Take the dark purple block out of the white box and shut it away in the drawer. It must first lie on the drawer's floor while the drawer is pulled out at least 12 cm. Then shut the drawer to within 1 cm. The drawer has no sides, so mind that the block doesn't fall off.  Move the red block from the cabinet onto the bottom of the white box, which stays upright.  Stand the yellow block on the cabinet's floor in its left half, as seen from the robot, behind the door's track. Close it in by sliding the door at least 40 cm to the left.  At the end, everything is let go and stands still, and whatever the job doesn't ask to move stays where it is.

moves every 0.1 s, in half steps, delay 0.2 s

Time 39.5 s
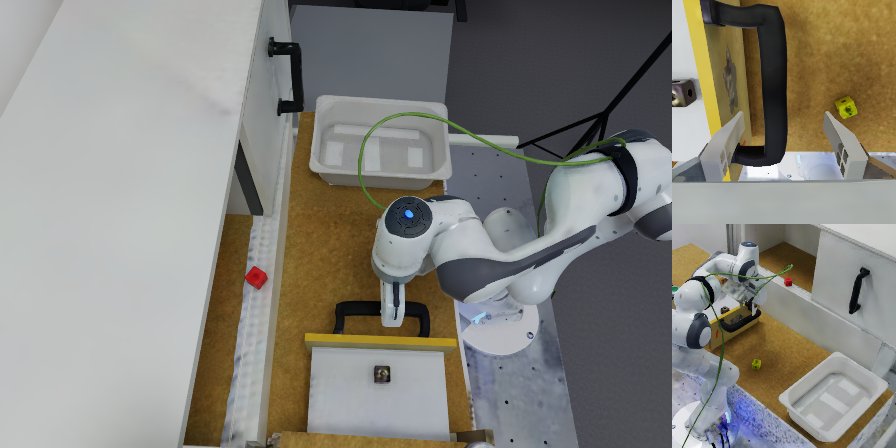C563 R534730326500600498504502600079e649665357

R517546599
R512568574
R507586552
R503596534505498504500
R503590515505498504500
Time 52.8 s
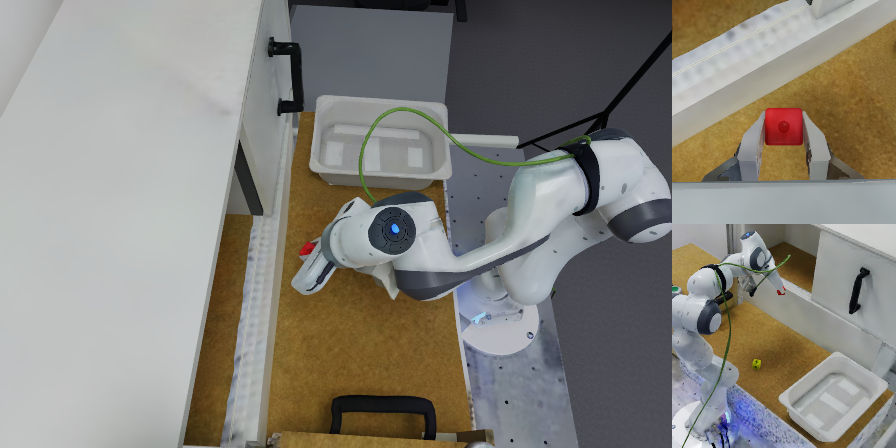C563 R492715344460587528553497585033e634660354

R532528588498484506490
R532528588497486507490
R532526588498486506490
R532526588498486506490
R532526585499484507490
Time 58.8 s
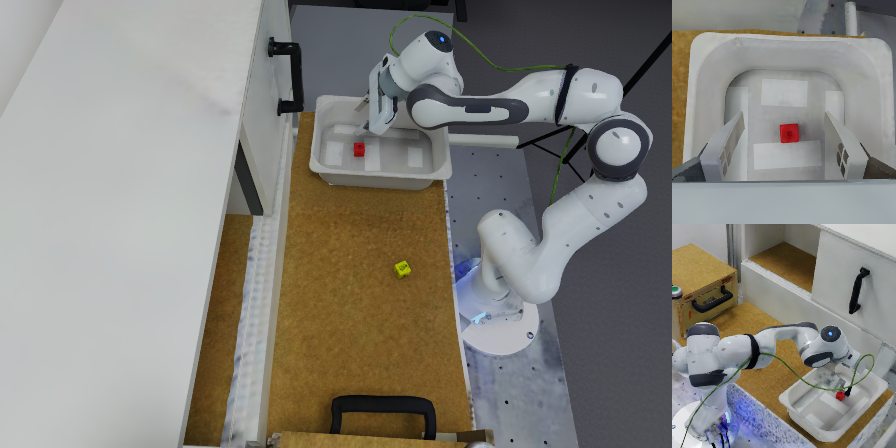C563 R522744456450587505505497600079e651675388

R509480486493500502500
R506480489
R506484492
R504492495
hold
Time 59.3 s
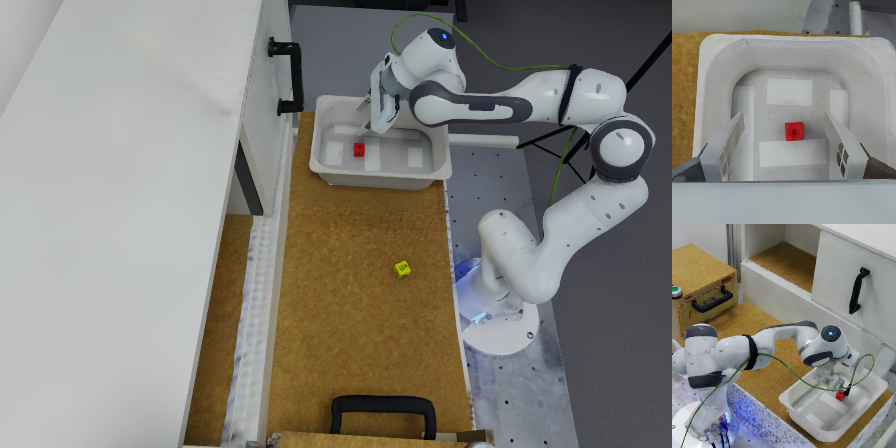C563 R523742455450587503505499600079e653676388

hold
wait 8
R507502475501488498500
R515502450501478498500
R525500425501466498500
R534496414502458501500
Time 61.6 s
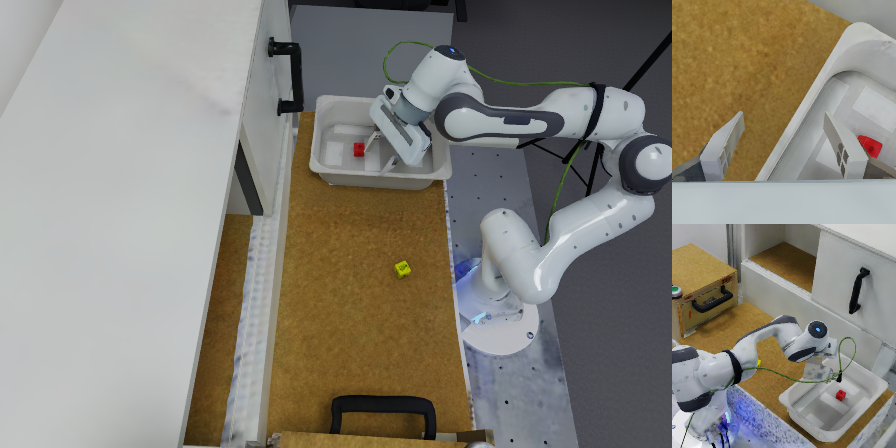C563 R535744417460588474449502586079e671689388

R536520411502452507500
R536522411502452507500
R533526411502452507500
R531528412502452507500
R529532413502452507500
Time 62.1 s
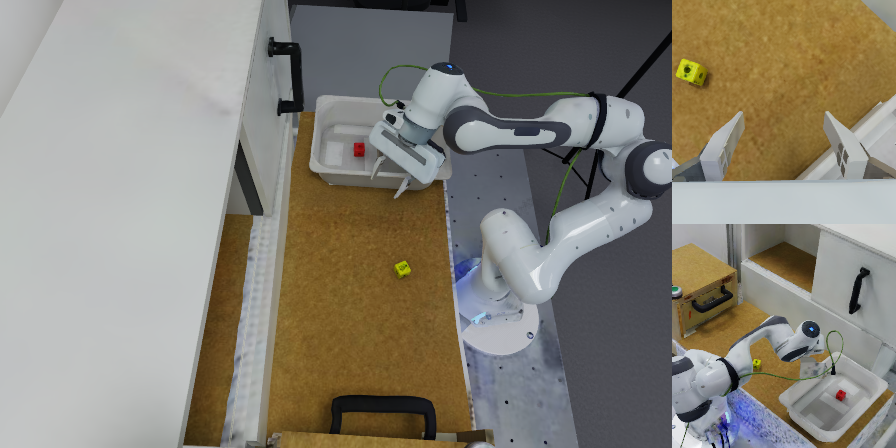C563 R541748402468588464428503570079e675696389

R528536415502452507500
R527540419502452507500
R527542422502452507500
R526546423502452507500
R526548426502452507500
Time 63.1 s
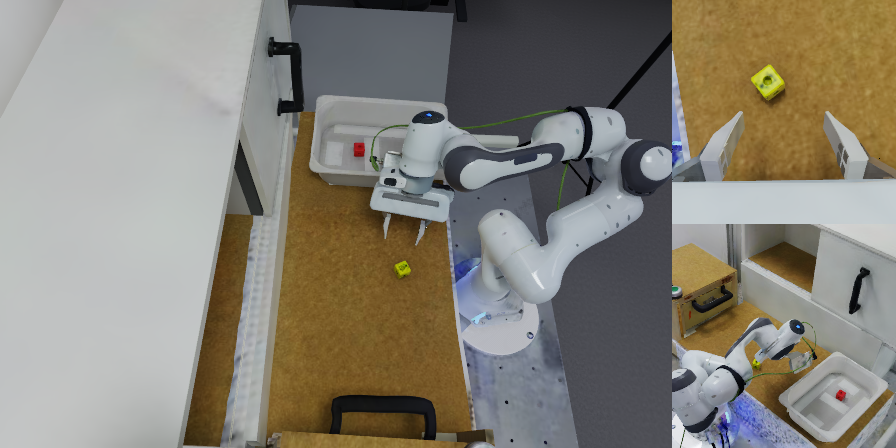C563 R552764371493587452402503521079e677704395

R507520475502478507500
R505518481502482507500e499538530
R503516484501484506500e499538530
R500512490499488507500
R499510492499488507500
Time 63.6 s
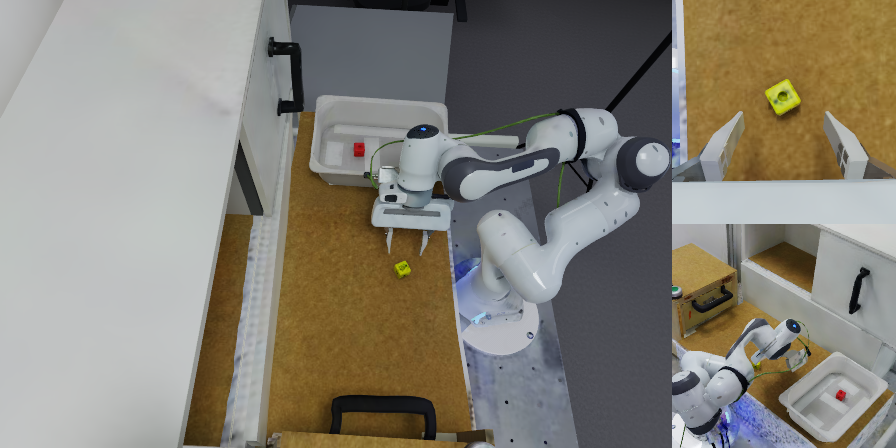C563 R555768364499588452400503508079e675705398

R501510493499488507500
R502512491501488506500
R500512490501490506500
R499510494501492506500
R496508499501494506500e502532520
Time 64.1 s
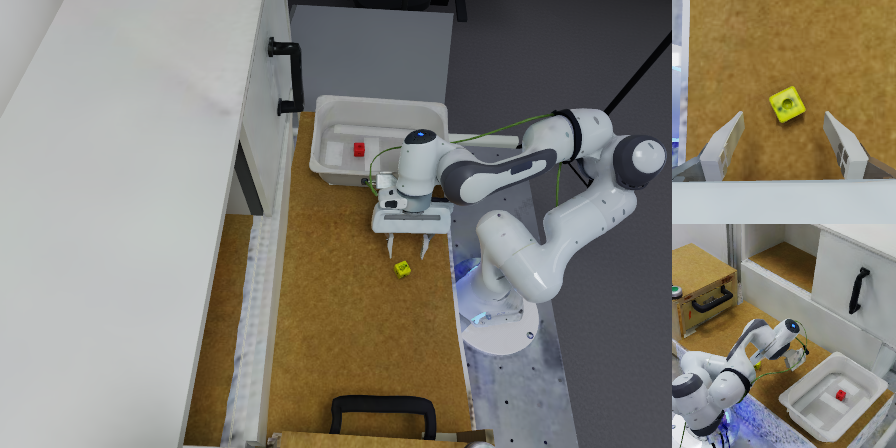C563 R556769362501587451400503503079e675707400

R495506503499494507500
R495504503499496507500
R495502503499496507500
R495502503501496506500
R496502502501496506500
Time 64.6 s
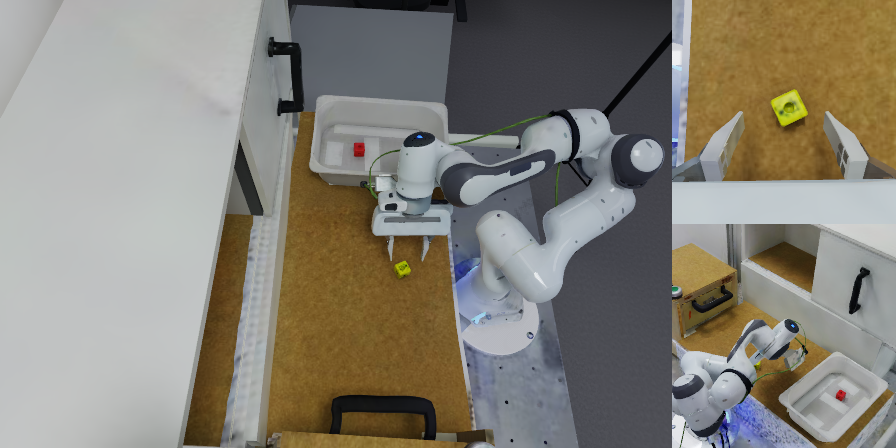C563 R556770361501587451400502501079e674708401

hold
hold
hold
hold
hold
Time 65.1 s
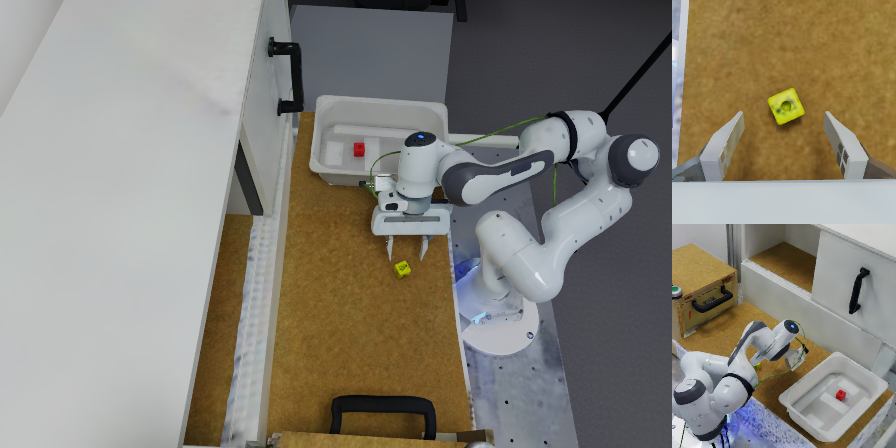C563 R555770361500587451400499499079e675711403

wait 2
R502528488
R503556477
R501562473
R497558472
R495550478
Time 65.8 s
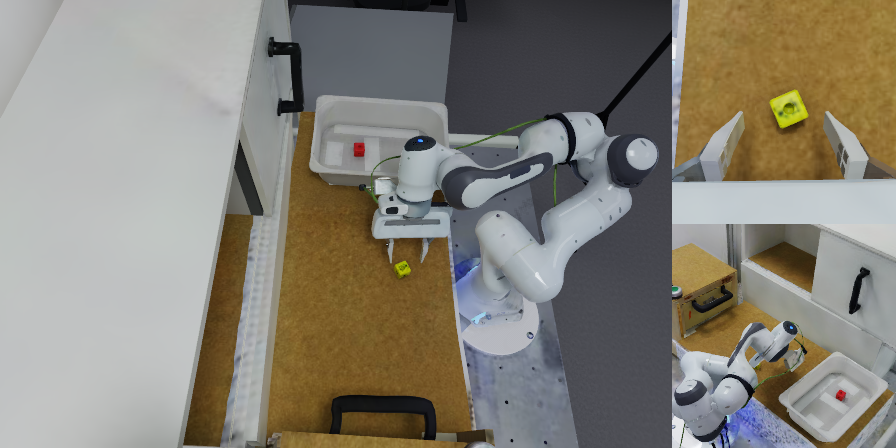C563 R556774360501587451400500498079e675712403

R492538488
R492528494501506498500e492490504
R491518498501506498460e492492504
R490510500500506500460
R488506498500506500460
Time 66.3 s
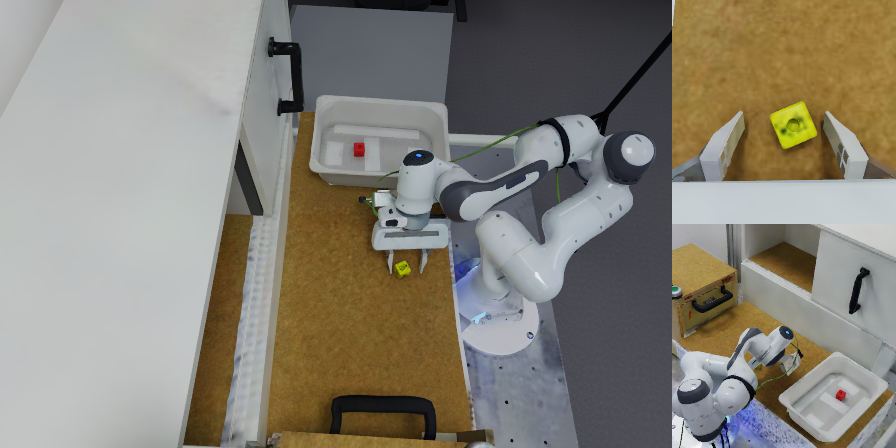C563 R557781356501587451400500497072e674711404

R488504498502506501460
R488504498502506501460
R493504499500504500460
R496504499500502500460
R499470502
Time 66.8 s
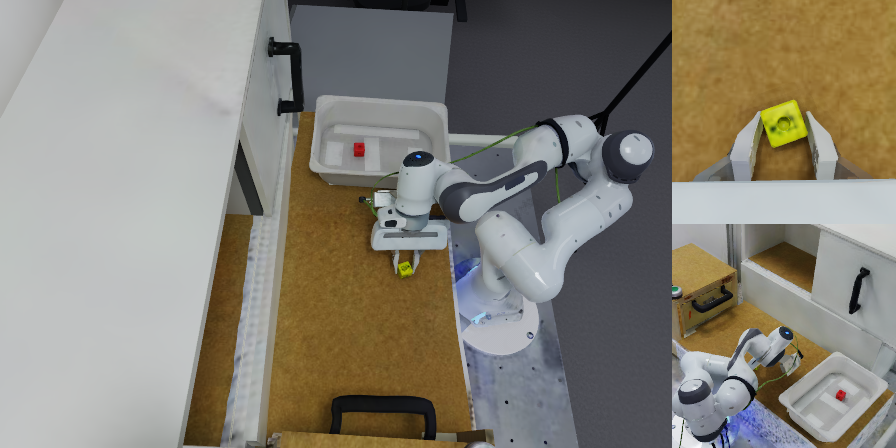C563 R556782356500587451400500500042e674712404

R499436502
R500406500
R504384501
R507406501
R510434500
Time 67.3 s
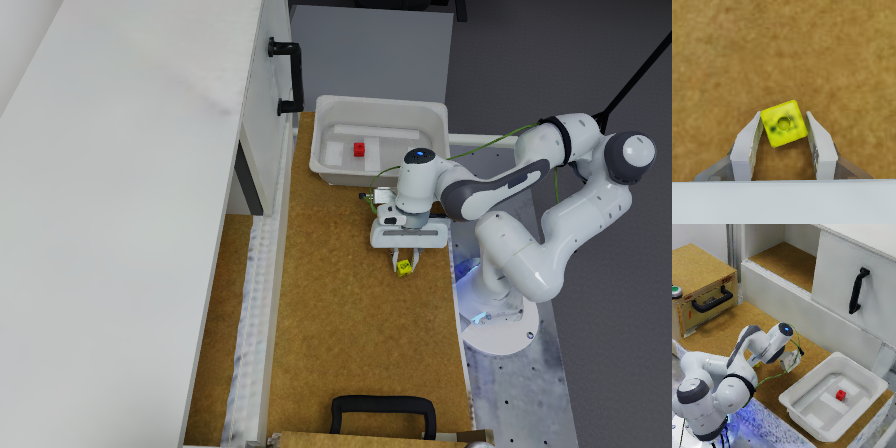C563 R554776356499588453400499501042e674711404

R513460497494498498490
R515472494495496496490
R515474494495496496490
R514474496495496496490
R510478498
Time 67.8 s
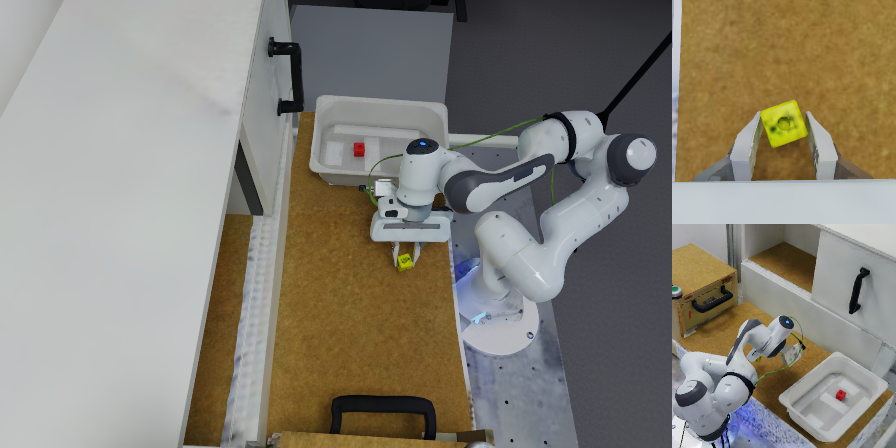C563 R554769356499588453400499501042e673712405

R506484499
R503492500
hold
Re502508501
Re502506501
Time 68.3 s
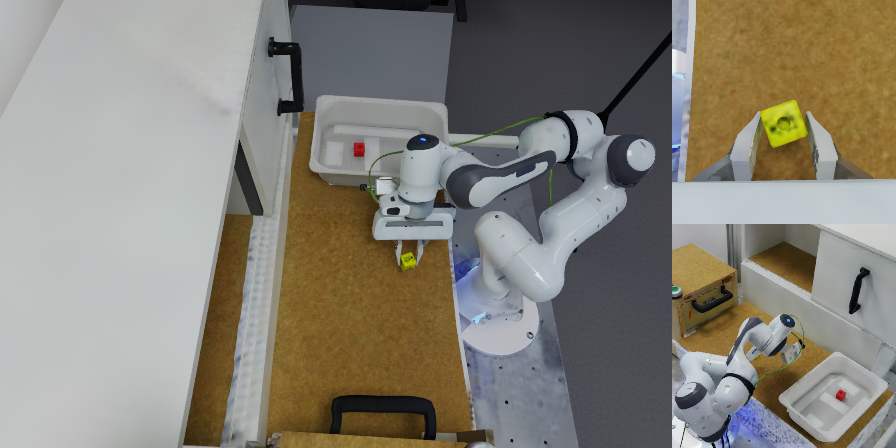C563 R555766356500587451400500500042e674713405

hold
hold
hold
hold
R480482496502516501490
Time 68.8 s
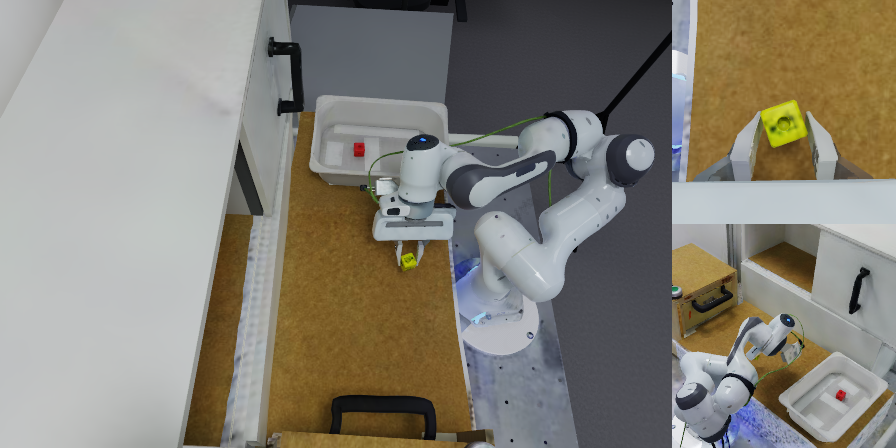C563 R555766356501587451400500499042e673713406

R456462490502530501490
R434440483500544503490
R422428475500550503490
R416426473500554500490
R415428475501554498490
R411430477501556498490
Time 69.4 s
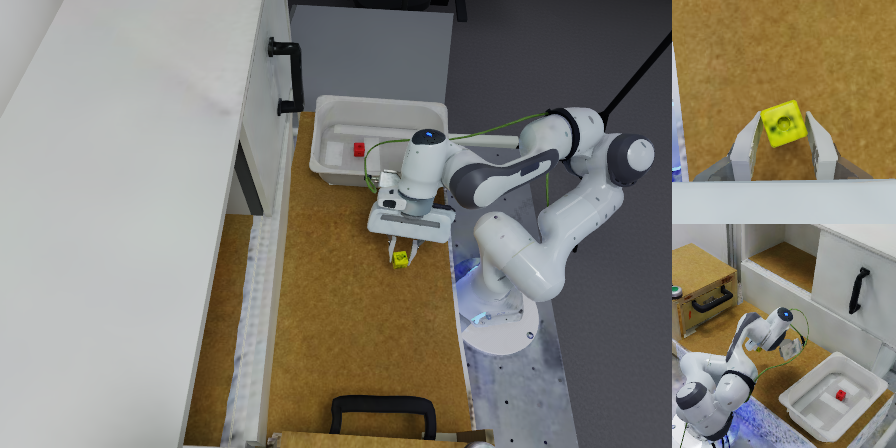C563 R546755353487587452403499525042e671711406

R410432478503556497490
R408434480504556495490
R407436481504556495490
R404436481505556497490e444390452
R404438481505556497490e440388444
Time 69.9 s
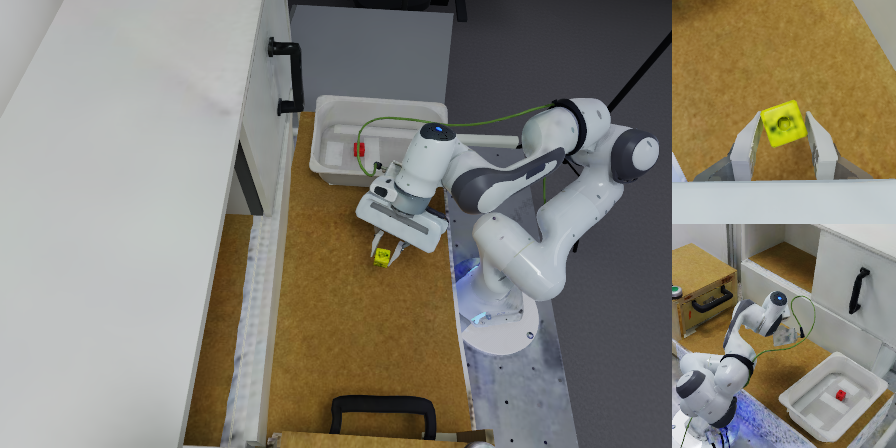C563 R533741349472586457416500554042e666701404

R404438479505556497490
R404438479504556495490
R400438481504558495490
R397438481504558495490
R390444480505556497490
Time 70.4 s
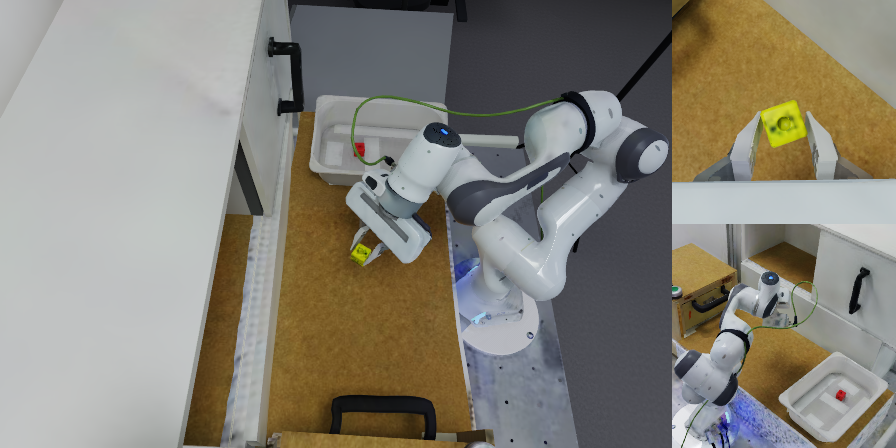C563 R518725344459586470443501582042e657685396

R385448484505554497490
R382462487505546497490
R381472488507540495490
R382480489505534497490
R380490490505528497490
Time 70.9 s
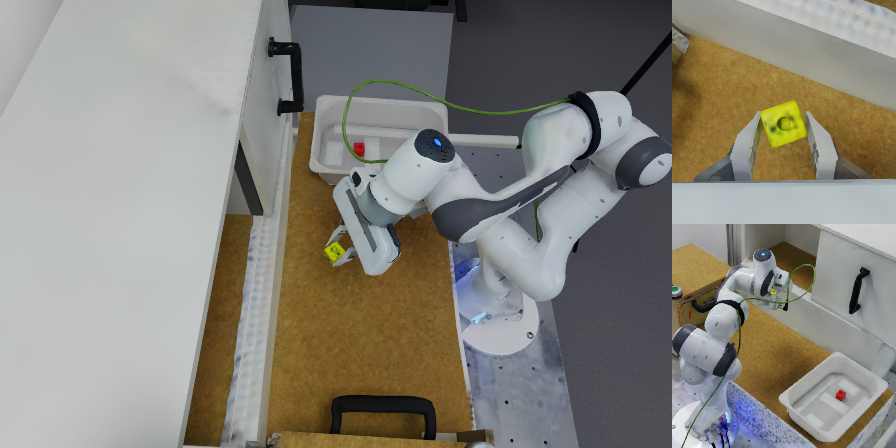C563 R503713339453586483469502595042e647672385

R378496488505522497490
R378502488505520497490
R376508487504514498490
R373514485504510498490
R373518485504506498490
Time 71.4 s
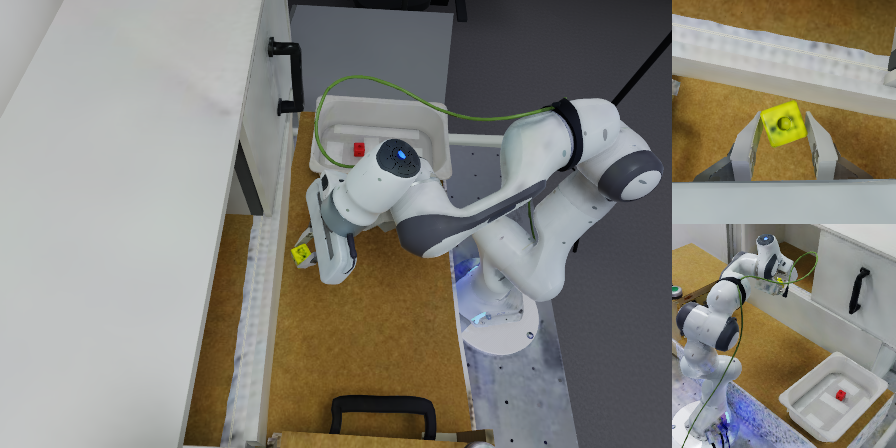C563 R484707336452587491485502599042e630663372

R372522486
R372524489
R372524489
R374532493506498499490
R373538495507496501490
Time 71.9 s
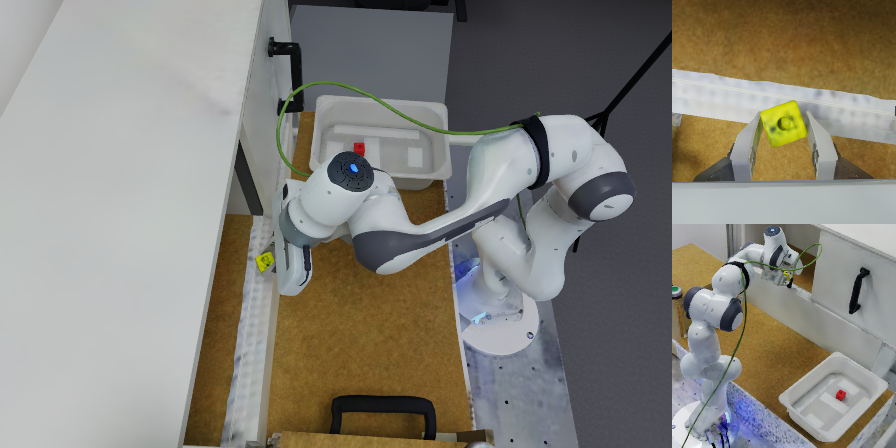C563 R468708331452587492489503599042e615660362

R376544497507496501490
R394560504507496501490
R410574509507498501490
R431572516506498502490
R447566521506498502490
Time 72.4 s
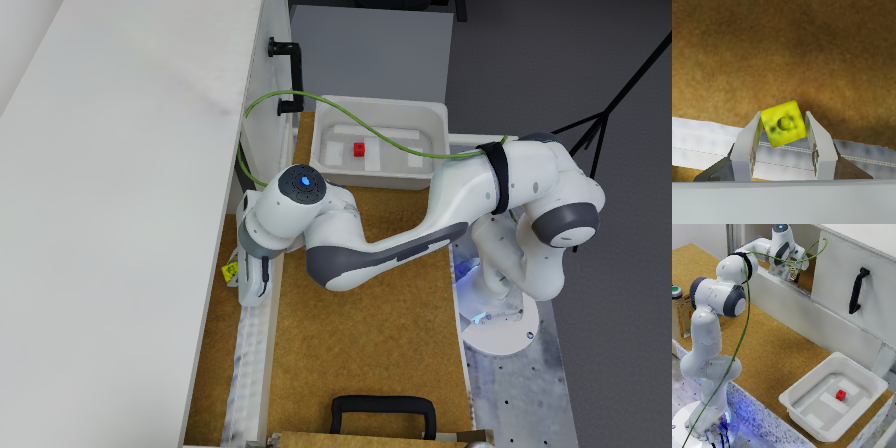C563 R452712327453588492489503599042e600661351

R461546525506498502517
R473532527506498502517
R479522526504498501514
R481520526
R481522526
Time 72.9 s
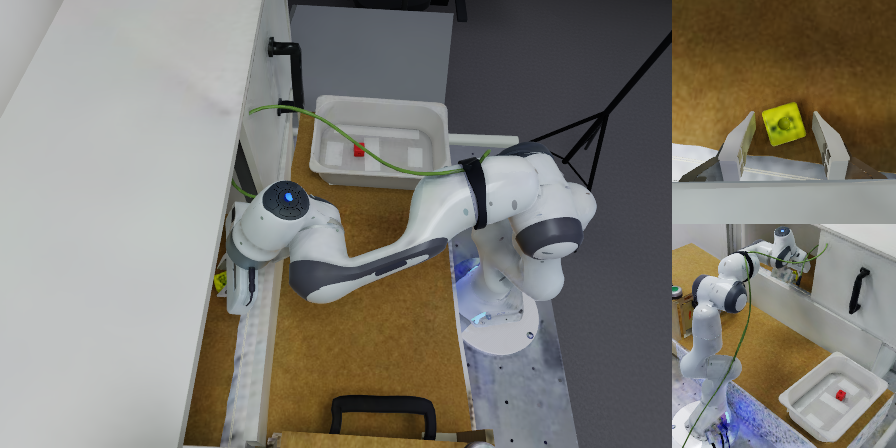C563 R446718326452588493489502599057e594663347

R481526526
R482524522
R500490516
R521456509
R556416504
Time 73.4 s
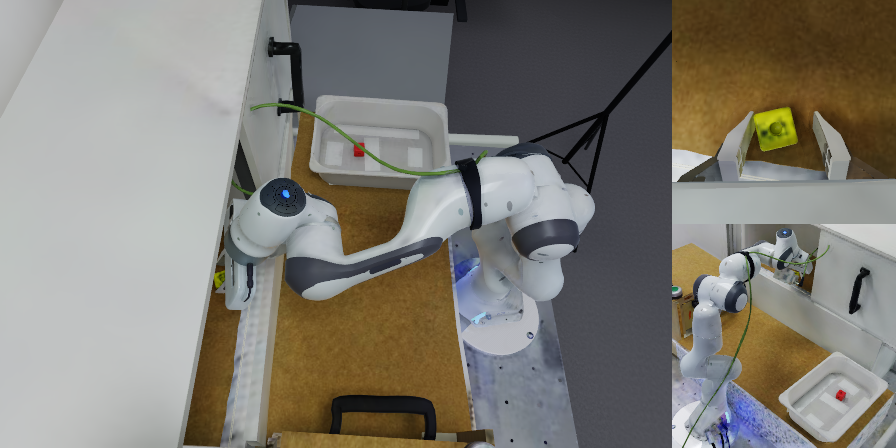C563 R445720329452588494488500599058e594663347

R590394503
R627390503501500498522
R649396497500500497522
R625434496498502496510
R631446498
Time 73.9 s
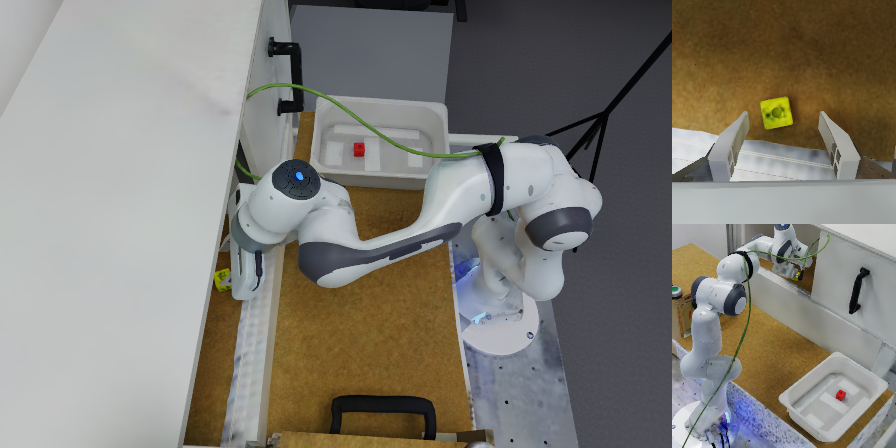C563 R451706330451587494487499599074e600661351

R635450499
R646442498
R659432498
R650436503e615514558
R636446507e606516550
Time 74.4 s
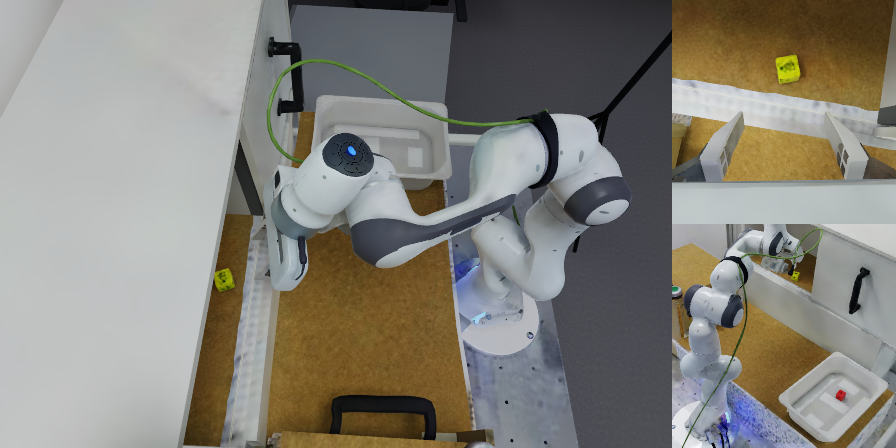C563 R471692329452587493486501599079e615660361

R596472511504504501500
R561494514506506499500
R536510513506506499500
R523514513506508499500
R520512511506508499500
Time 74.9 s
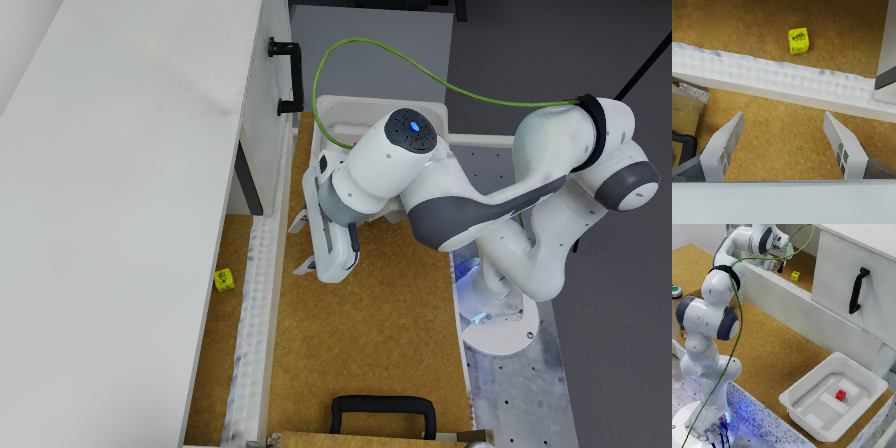C563 R488682328452587490485503599079e628661368

R520508511507508501500
R518504510504506501500
R516502505
R511500506
R506500505
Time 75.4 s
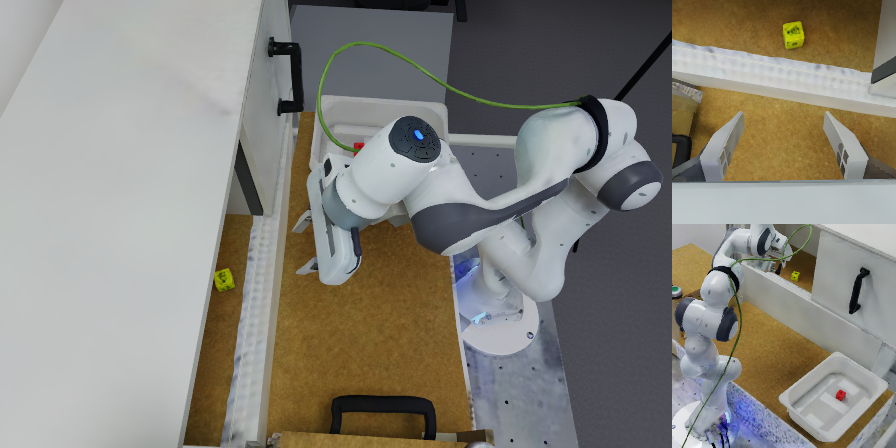C563 R489684329452587494487500599079e629661368

hold
hold
R497502497
R497500497
R497500497
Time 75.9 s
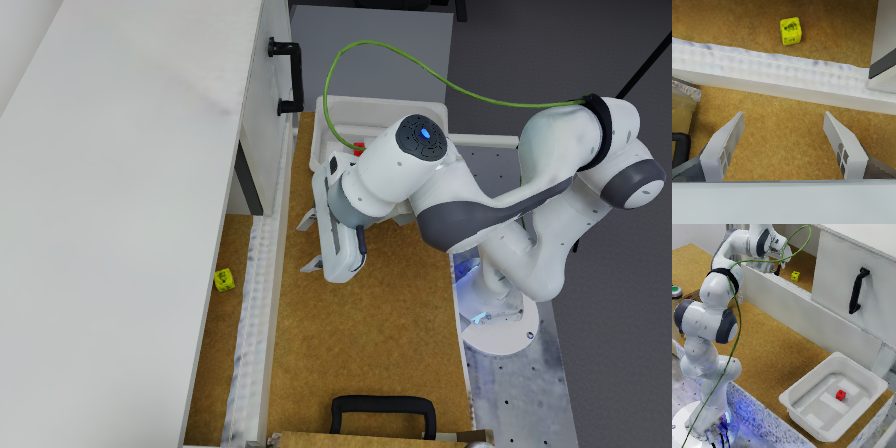C563 R490684330452587494488500599079e632662370

R497500497
R496500499
R496500499
R496500499
R496500499
R490492525500500503500e500500503
R479478602498504509500e513506519
R472462709496508517500e534516541
R480452819496510527500e558530562
R496462759495506525500e554528557
R528474796496506527500e571540565
R555492810499508530500e582548567
R544504731501504524500e562540550
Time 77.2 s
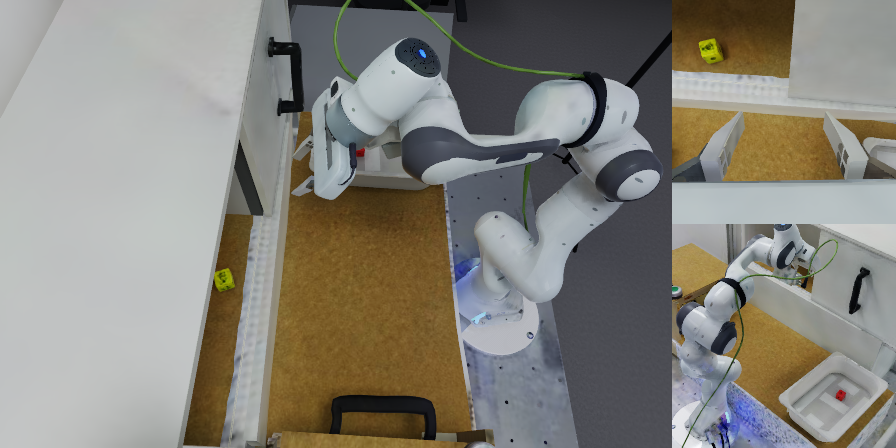C563 R487678377442582498498501600079e638665376

R566524739501506524500e569546551
R570532709502504523500e566548546
R559532669502502520500e553540536
R537524600501498514500e538530526
R514514537502496510500
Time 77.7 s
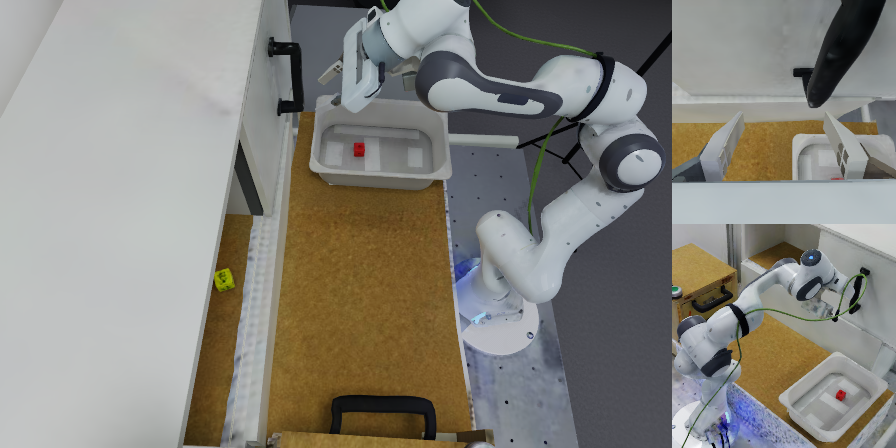C563 R500680427433574504507500600079e648671384

R494504501502496507500
R488504493503496505500
R488502493503496505500
R490500497502496504500
R493500499
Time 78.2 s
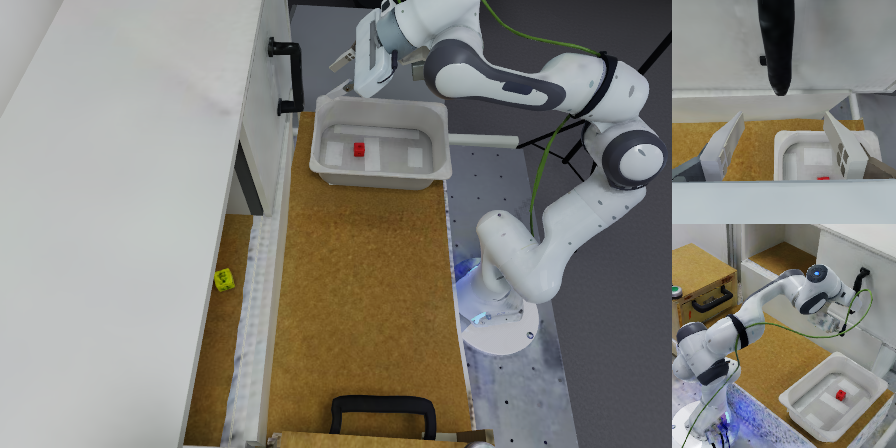C563 R503682432431572504507501600079e651674386

R496500499
hold
hold
hold
hold
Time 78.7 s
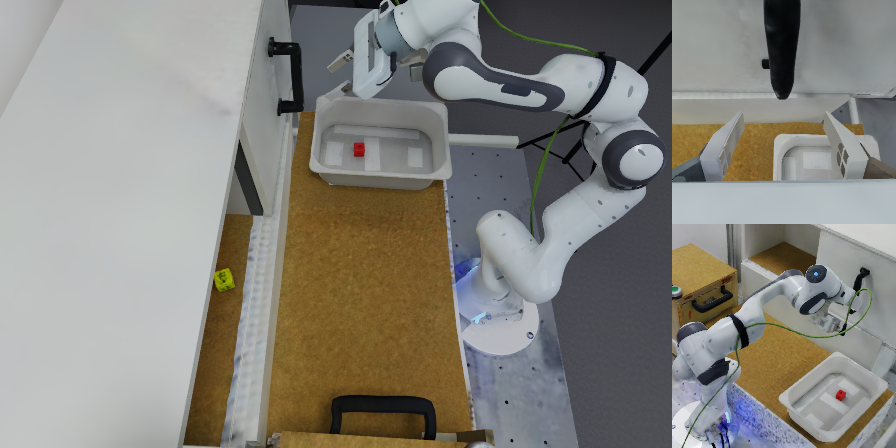C563 R502682431430571504505500600079e651674386

hold
hold
hold
hold
hold
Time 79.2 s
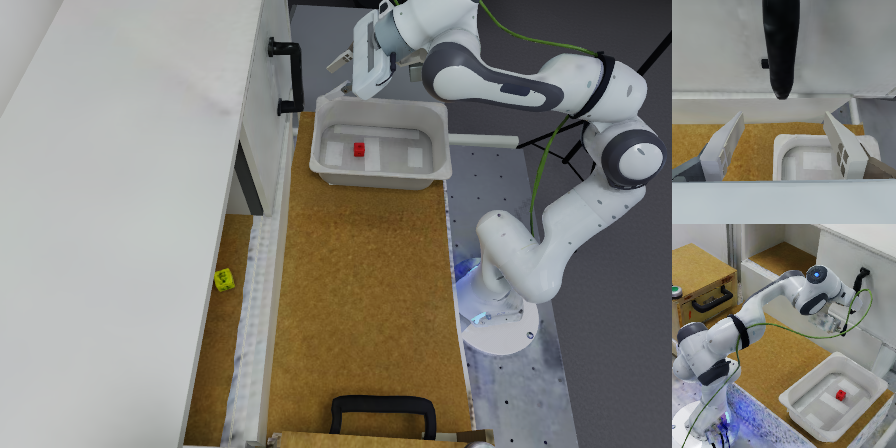C563 R502682432430571504505500600079e651674386

R470506502
R442516505
R431518506
R416520509
R409516511
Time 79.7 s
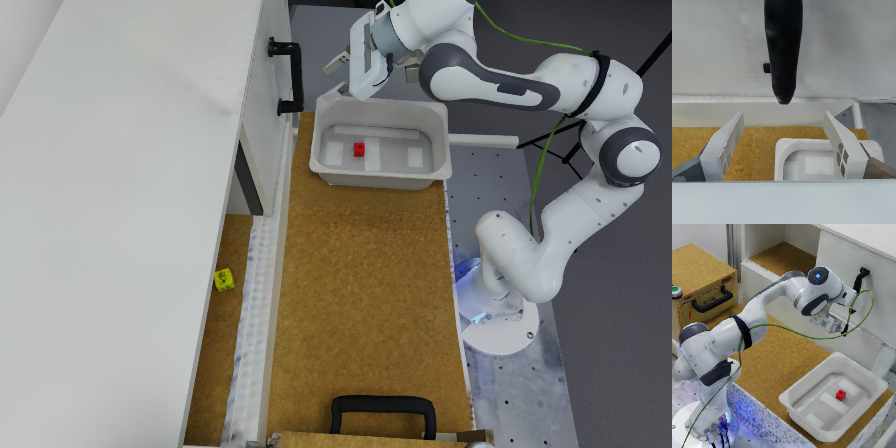C563 R497684431429570502504501600079e648674388

R426508512
R442504512503504497500
R457498514503504497500
R473494514501504498460
R484492513501504498460
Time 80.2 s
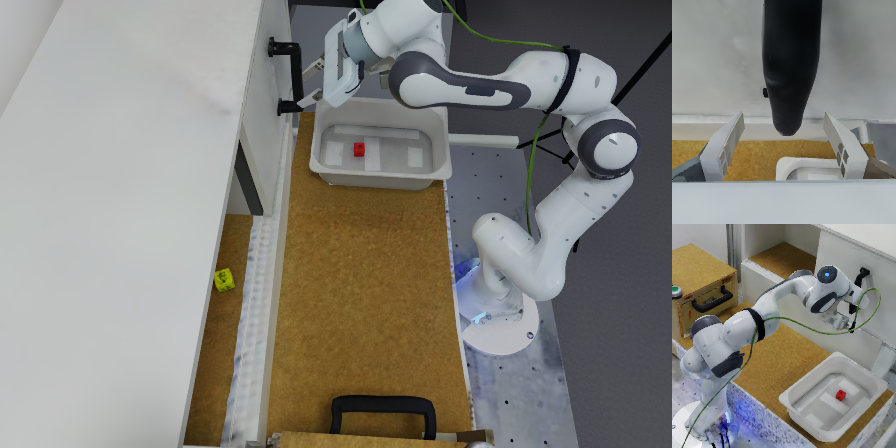C563 R485688431429570502503501600079e639671390

R491492511501504498460
R494492508501504498460
R494494508500502500469
R494494508500502500470
R495494506500502500470
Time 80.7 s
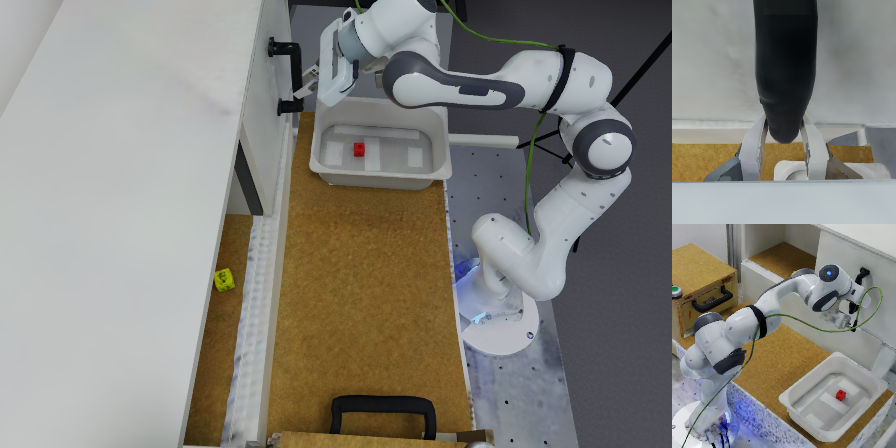C563 R484688432429570503504500600031e637670389

R493494505
R491492472
R491492441
R490492417
R489492393
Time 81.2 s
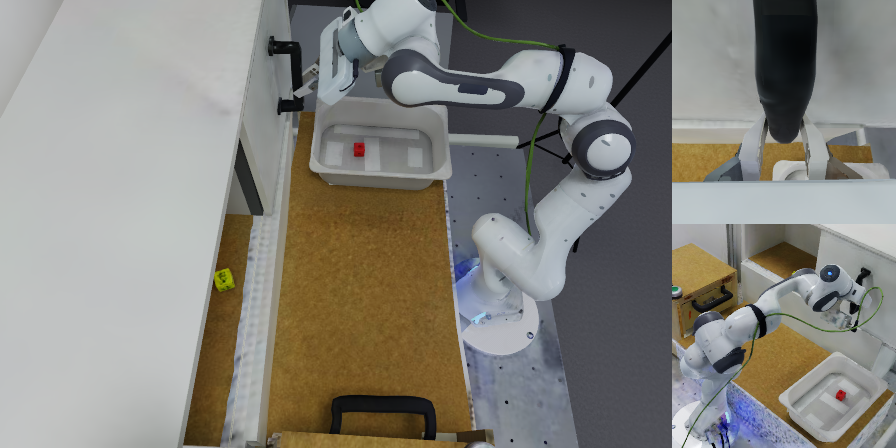C563 R484688432429571502504500600031e636670388

R488490382
R489490380
R488490382
R488490382502506504490
R488490385502506504490
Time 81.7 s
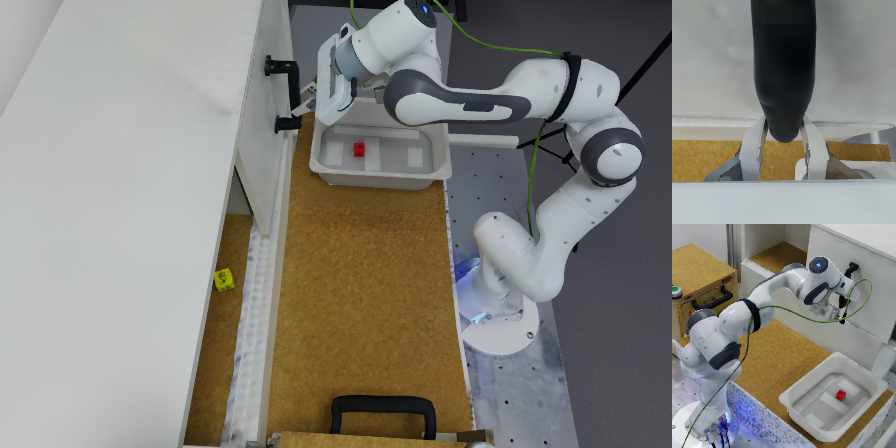C563 R483688415431572501503501600031e638668384

R488490385502506507490
R488490385502506507490
R488490387502506507490
R487490389502506507490
R489490390502506507490
